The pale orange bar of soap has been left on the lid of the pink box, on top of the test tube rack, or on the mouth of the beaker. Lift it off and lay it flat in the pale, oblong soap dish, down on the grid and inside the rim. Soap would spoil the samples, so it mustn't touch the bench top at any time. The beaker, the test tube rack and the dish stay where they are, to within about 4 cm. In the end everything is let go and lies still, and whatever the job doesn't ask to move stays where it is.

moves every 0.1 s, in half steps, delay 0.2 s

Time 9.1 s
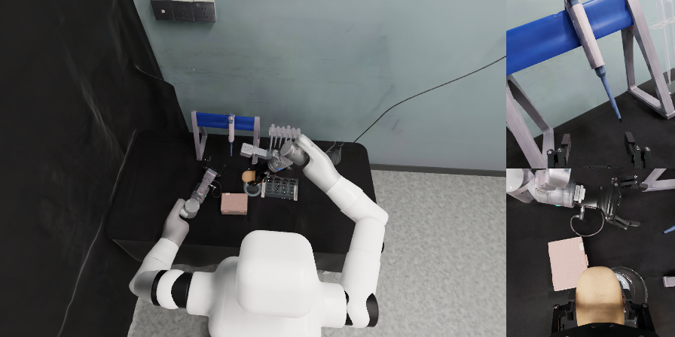C558 R502751397444582510518501598058e595707335 L461775429534507594589530465070e413751294

R542490527
R540494527500506498490
R550498532500506498490
R567498543500510498490
R542498527500506500490
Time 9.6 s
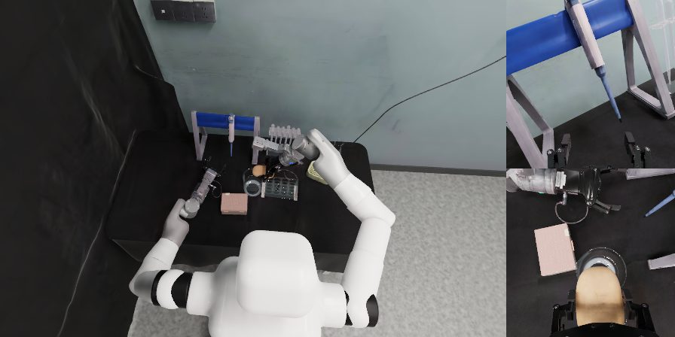C558 R515750405446583512524501597058e598704334 L461775429534507594589530465070e413751294

R542500525500506500490e510480497
R552504530500506498490e510476497
R571504543502510496490
R542500525
R544504523500504500490
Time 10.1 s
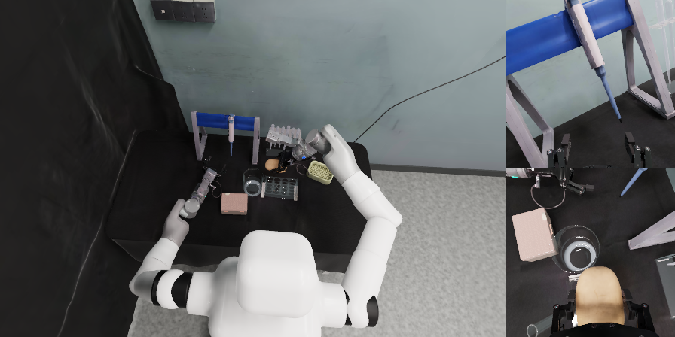C558 R527751412447584515529501596058e601701333 L461775429534507594589530465070e413751294

R554508526500504500490
R569512535500510498490
R544504523500506498490
R543506519502506500490
R554510522502506500490
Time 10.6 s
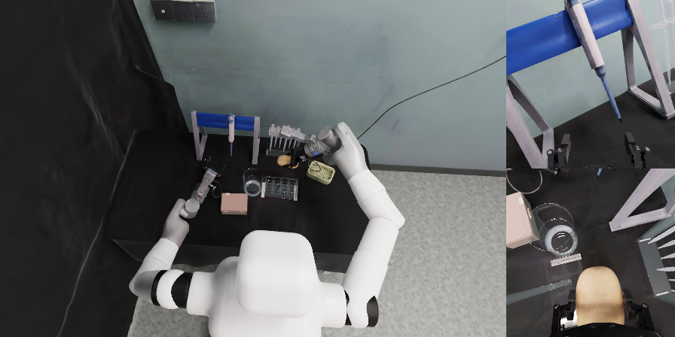C558 R540754418449584517533501594058e602700333 L461775429534507594589530465070e413751294

R570518529502510500490e508490495
R543512517502506500490e506488498
R547510515502506498490
R555514518502506500490
R570522521502510500490
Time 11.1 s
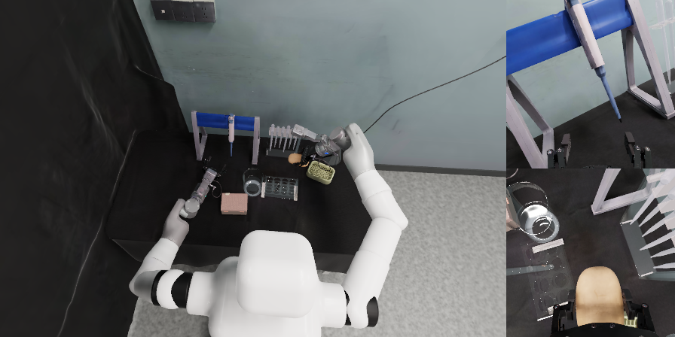C558 R552758423451584521538499593058e603699332 L461775429534507594589530465070e413751294

R545518513502506500490
R543518509502506500490
R555524512504508502490
R571532513506510502490
R545520507502506500490
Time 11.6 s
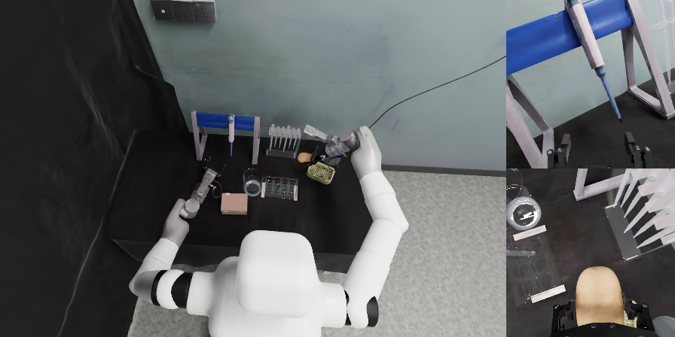C558 R565762427452584526543496590058e604700331 L461775429534507594589530465070e413751294

R540520503502506500490
R544526505506506502490
R556532504506508502490
R544524503504506502490
R532516502502504502490
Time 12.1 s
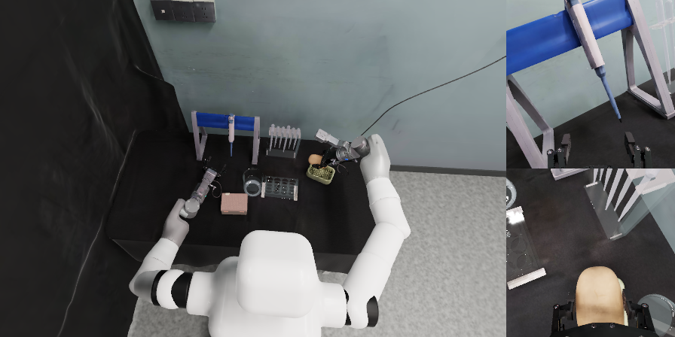C558 R578769429454582532548493588058e607704329 L461775429534507594589530465070e413751294

R526514500502504502490
R522512500504504502490
R518510501
R512508499
R510506499502502502490
